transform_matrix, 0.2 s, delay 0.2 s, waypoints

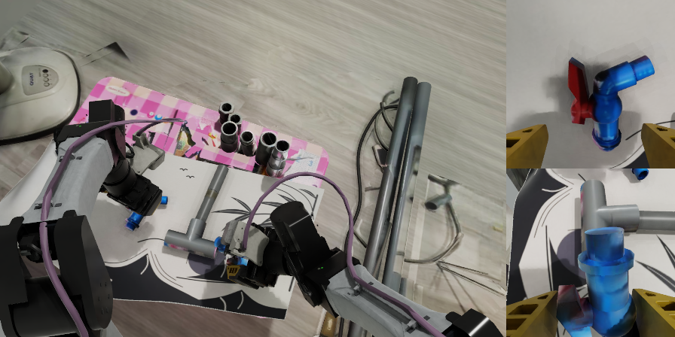R 235 56 64, 18 74 -65, 97 -24 -1, 52. L 342 276 65, 2 1 -100, -43 -90 -1, 68. Camera 63 29 828, 42 1 -91, 4 -100 1
right matrix: 0.163 0.971 0.175 0.235 0.634 -0.239 0.735 0.056 0.756 -0.008 -0.655 0.064; gripper: 0.052
left matrix: 0.901 -0.433 0.016 0.342 -0.434 -0.901 0.008 0.276 0.011 -0.014 -1.000 0.065; gripper: 0.068

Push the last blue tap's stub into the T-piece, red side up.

right matrix: 0.169 0.970 0.173 0.235 0.636 -0.242 0.733 0.056 0.753 -0.013 -0.657 0.063; gripper: 0.011
left matrix: 0.903 -0.429 -0.018 0.336 -0.429 -0.903 0.002 0.276 -0.018 0.006 -1.000 0.034; gripper: 0.069
